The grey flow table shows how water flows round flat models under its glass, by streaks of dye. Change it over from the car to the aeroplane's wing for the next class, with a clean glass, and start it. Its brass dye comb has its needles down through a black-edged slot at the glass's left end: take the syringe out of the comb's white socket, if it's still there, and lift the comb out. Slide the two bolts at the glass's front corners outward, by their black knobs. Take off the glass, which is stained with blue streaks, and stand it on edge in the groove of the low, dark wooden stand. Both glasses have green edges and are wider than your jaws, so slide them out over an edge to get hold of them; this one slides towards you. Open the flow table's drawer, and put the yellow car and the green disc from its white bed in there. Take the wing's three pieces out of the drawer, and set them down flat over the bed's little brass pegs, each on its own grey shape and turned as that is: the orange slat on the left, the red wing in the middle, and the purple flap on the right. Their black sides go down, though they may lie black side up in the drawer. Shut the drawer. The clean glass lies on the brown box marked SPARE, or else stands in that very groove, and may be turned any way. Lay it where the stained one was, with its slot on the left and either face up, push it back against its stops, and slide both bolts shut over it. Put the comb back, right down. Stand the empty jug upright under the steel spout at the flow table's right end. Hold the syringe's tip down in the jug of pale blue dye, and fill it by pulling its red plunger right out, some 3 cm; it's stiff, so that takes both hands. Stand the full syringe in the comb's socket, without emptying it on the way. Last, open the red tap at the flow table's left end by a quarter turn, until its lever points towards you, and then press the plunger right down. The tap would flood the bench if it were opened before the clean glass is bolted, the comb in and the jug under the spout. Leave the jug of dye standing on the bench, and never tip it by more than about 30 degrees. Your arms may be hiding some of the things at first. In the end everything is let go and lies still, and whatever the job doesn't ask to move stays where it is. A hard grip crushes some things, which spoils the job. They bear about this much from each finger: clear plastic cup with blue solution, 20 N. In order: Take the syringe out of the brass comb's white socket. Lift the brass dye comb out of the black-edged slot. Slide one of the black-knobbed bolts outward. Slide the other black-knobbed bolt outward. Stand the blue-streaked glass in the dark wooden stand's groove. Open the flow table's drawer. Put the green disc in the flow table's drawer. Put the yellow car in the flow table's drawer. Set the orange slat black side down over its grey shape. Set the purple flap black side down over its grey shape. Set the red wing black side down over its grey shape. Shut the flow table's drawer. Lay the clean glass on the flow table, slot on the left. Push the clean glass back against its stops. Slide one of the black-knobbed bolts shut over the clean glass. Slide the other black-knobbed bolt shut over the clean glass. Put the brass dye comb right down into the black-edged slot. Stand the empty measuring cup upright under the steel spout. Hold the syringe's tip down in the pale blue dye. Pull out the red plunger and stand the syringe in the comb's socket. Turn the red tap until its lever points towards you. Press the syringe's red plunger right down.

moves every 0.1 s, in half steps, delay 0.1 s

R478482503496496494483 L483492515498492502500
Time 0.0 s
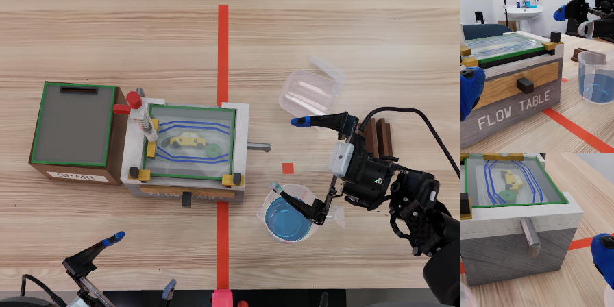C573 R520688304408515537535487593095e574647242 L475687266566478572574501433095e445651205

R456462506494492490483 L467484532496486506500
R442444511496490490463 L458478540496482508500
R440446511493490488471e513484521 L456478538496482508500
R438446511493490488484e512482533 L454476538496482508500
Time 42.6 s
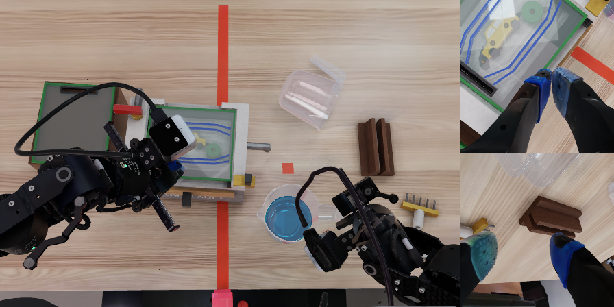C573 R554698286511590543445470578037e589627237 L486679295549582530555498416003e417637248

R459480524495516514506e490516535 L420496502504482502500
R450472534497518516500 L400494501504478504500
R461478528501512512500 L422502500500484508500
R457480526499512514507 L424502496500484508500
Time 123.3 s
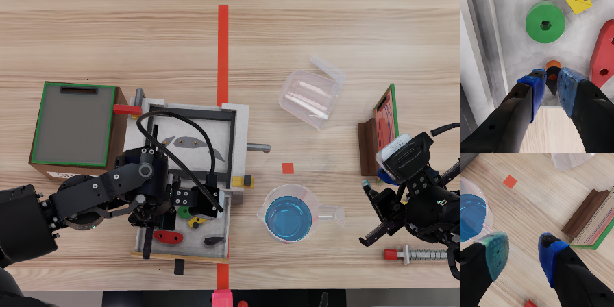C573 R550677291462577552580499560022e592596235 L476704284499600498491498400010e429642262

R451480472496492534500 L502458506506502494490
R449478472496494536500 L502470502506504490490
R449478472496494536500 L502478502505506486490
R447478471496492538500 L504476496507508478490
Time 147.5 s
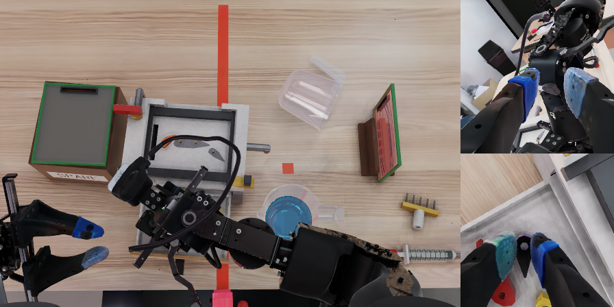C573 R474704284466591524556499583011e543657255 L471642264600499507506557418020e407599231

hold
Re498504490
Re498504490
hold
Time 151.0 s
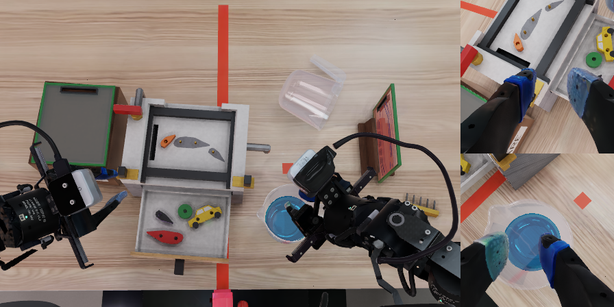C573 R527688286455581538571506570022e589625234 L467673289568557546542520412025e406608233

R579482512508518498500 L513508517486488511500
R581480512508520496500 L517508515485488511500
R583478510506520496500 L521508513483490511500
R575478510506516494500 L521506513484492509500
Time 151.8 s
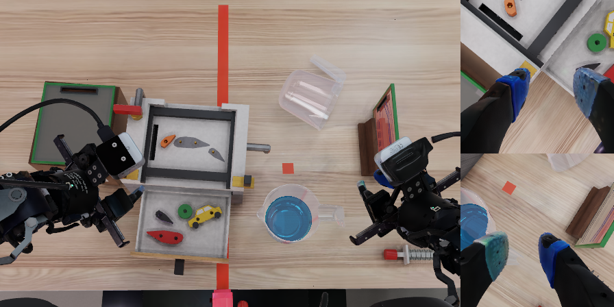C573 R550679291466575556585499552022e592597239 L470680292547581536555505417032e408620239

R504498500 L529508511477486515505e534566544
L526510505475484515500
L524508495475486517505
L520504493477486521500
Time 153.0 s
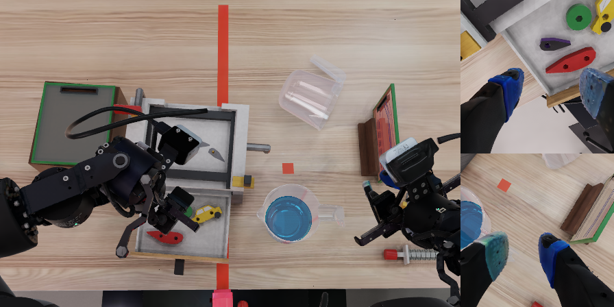C573 R552678291468576557586498551022e591594239 L477690284503600502581499442041e425638262

L504516492
Re502506490 L502520494498498502500
Re502506490 L500518494
R498498502 L502514498
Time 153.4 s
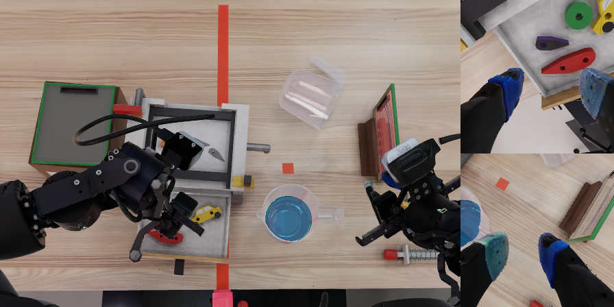C573 R553678291469576557586497551022e591594238 L477693283500600500583500444041e427639263

L502516500
L502518498
L502518498
L502516498
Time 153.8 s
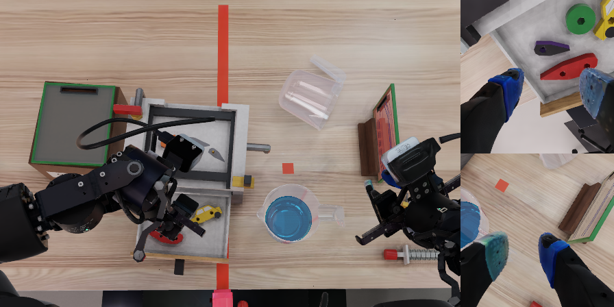C573 R552678291468576557586497551022e592595238 L477695283500600501583500445041e427640262

L502510498
L502506498
hold
hold
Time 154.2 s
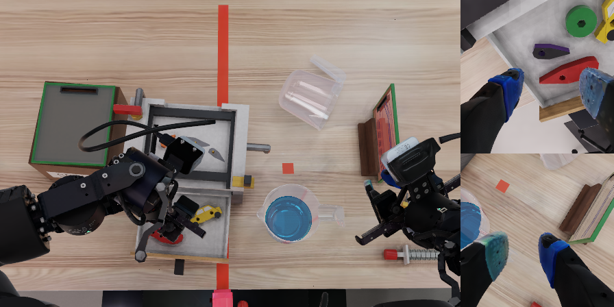C573 R552678291468575557586498551022e592595238 L477697283500600500583500444041e427641262

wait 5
L498510500
L498520498
L496524496
L500520496
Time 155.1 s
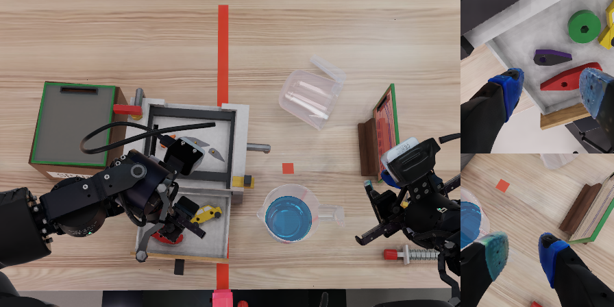C573 R552678291468575557586498551022e592595238 L477700283500600501583500444041e428642261

L500518498
L500510498e505514488
L500510498e505516486
L502512498
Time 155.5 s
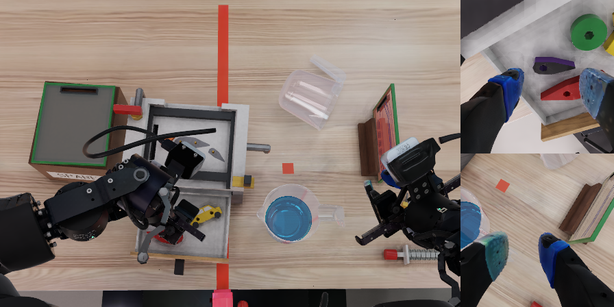C573 R552678291468575557586498551022e592595238 L477703283500600501583501444041e428643260

L500514496
L500510500
L500504502
hold
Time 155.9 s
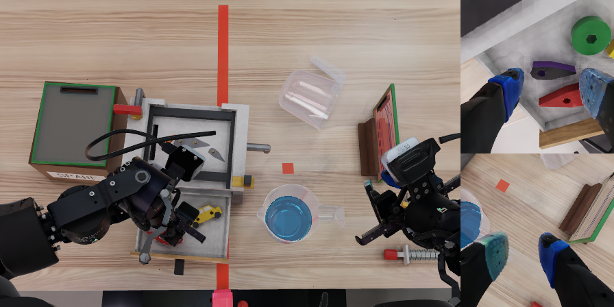C573 R552678291468575557586498551022e592595238 L477705282500600500583500444041e429645258

hold
hold
L500500500500500500492
L500500500500500500492
L500500500500500500484
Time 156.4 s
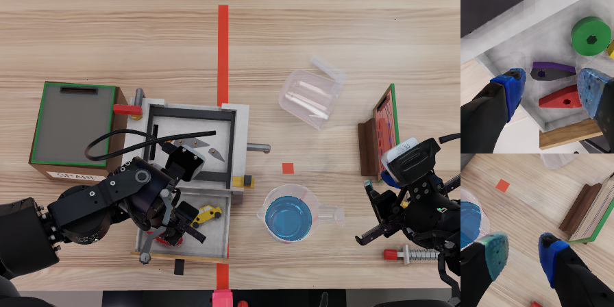C573 R552678291468575557586498551022e592595238 L477705282500600500583500444037e429645258

L500500500500500500484
L500500500500500500484
L500500500500500500492
L500500500500500500492
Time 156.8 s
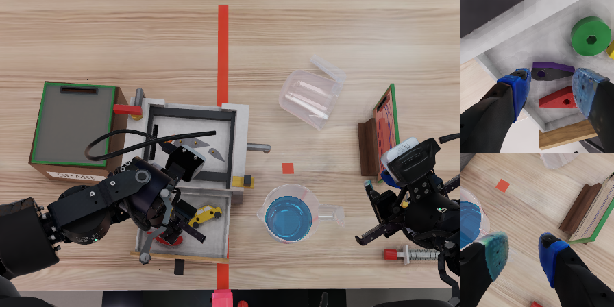C573 R552678291468575557586498551022e592595238 L477705282500600500583500444031e429645258

L500500500500500500492
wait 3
R486496499494498508500 L500480500
R472492495491494516500 L500460500
R456486498487492525500 L494452504502502496490
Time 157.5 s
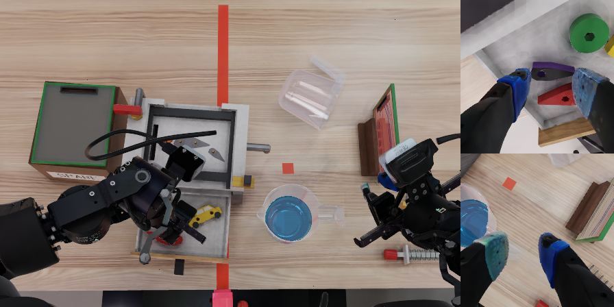C573 R550678290464576554585503553022e592595238 L477704281500600499583500444031e429645258

R448482497485492529500 L484456509504502494490
R438478497484492533500 L470466507504506490490
R434478493484492533500 L464472506503508486490
R430476493486492533500 L456474506509508482490
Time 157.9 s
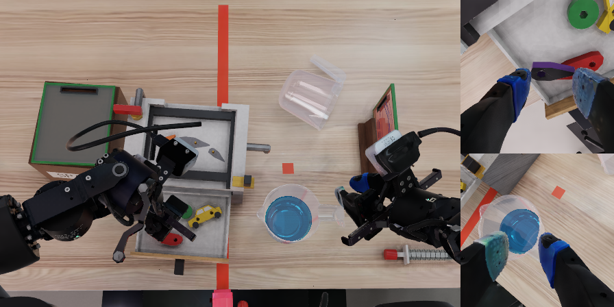C573 R539675287446573541578527556022e592598237 L475696283507600501580495440031e424640257

R426476492486492533500 L456474498513512477490
R450482498491496520500 L466482494509506486490e456452462
R448482497491496520500 L472486491509504488490
R437478491487494527500 L482484493515512481490
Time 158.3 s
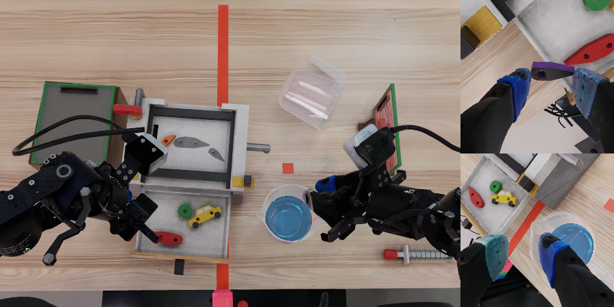C573 R528672285432566531570545556022e593607235 L469692283521597508574489434031e414632249

R442478493491494524500 L482486495513508485490
R443480487485496525500 L481488489513506487490
R433480481481496529500 L492484490517510481490
R437476491487502531500 L487488489513508485490
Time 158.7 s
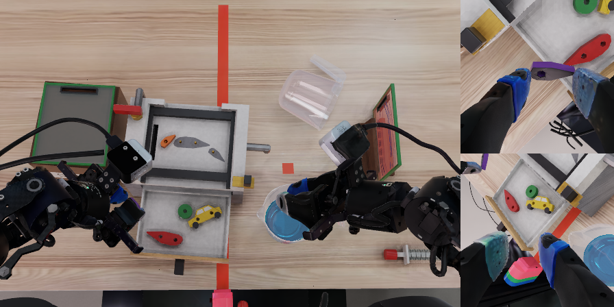C573 R517669282422560521559558556022e590623231 L468688283536592517567487427031e410625242

R436474493489500529500 L486490491513508487490
R434472493487496527500 L494486490517510483490
R440474493489496525500 L491490488513508487490
R438472493489498527500 L491492484513508487490
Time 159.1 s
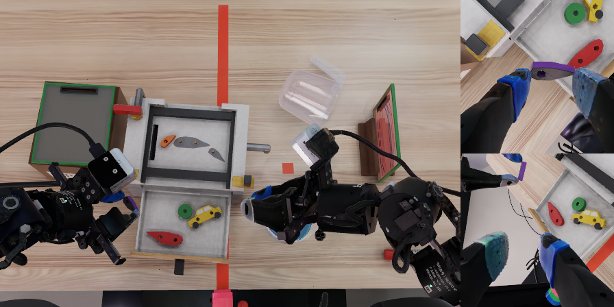C573 R505665280413547513547572551022e580641227 L467685283548584526561489421031e407617237

R435474487485496529500e436558497 L497488486517512481490
R443478489487496525500e438552495 L493492486513508487490
R441476489485496527500 L489492486513508487490
R435474485483494529500 L495484486519510481490
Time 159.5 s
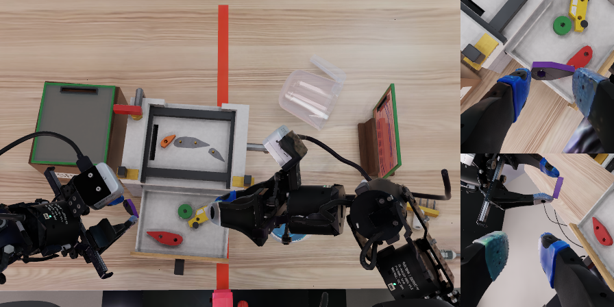C573 R494661277406533507532583546022e569651226 L468682281560574531553493416031e406612235

R449480488487494523500 L491492486513508487490
R451478488487494525500e436530493 L491492484513508487490
R445476487483492529500e419530488 L497482486521512479490
R449474490481494531500 L495478482523514477490
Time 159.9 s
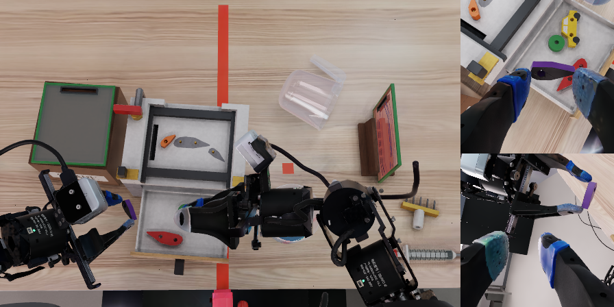C573 R484657274402518499516591539022e559656226 L468678280571560536546499411031e406608233

R462480494483496527500 L493478480521514477490
R476488497489498519500 L495474482523514477490
R482490499493500512500 L495474482523514477490
R480494499494500506500 L495470482523514475490
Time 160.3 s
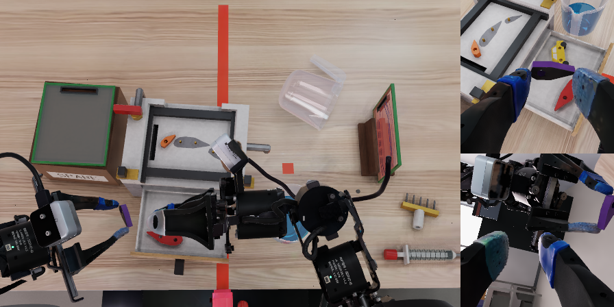C573 R477654272400504494501595532022e548659225 L468672277584539536536507407031e406608233

R476498499 L495466482525514475490
R482500499 L495462482525512475490
R494500502 L495462482523512475490
L495478488513508485490
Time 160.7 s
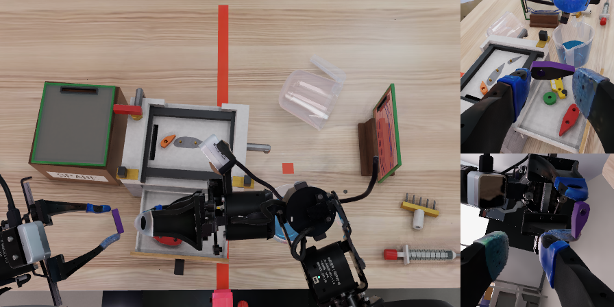C573 R473653272400501493499595530022e545660225 L467664274593517533529519406031e406609233

L498480492509506488490
L500474492511506487490
L500476492511504487490
L498480494510504490490
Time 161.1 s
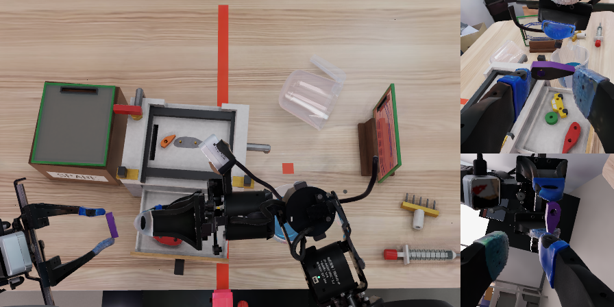C573 R473654272400501493499595530022e545660225 L467659272596505529527524407031e406609234

L498488496506502494490
L500488496506502494490
L500486496508502494490
L500484496508502494490
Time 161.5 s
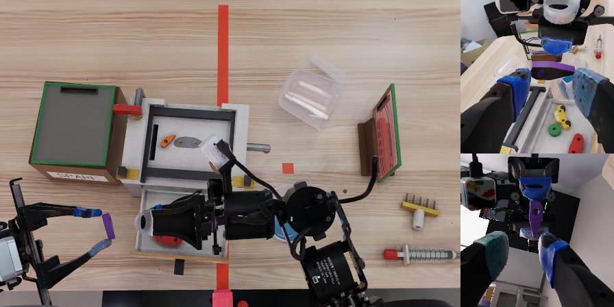C573 R473654272400501494499595530022e545660225 L467656271596499527527526407031e406610234

L500486496506502494490
L500492498
hold
hold
